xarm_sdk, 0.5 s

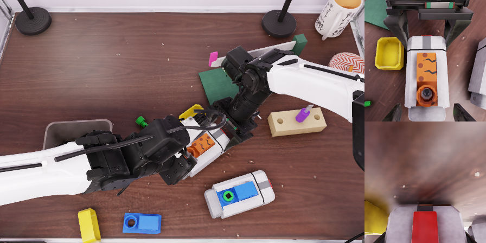R 284 -92 39, -33 44 -84, -79 -61 -1, 74. L 217 -7 112, 38 -50 -78, -79 -61 0, 56. Camera 3 0 723, 43 0 -90, 0 -100 0
right.set_servo_cartesian([284.2, -92.4, 39.1, -179.4, 33.3, -52.2])
right.set_gripper_position(666)
left.set_servo_cartesian([217.2, -6.7, 112.3, -180.0, -38.7, -52.4])
left.set_gripper_position(506)

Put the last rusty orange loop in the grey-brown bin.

right.set_gripper_position(291)
left.set_servo_cartesian([238.8, -31.6, 79.5, -180.3, -39.3, -52.0])
left.set_gripper_position(495)
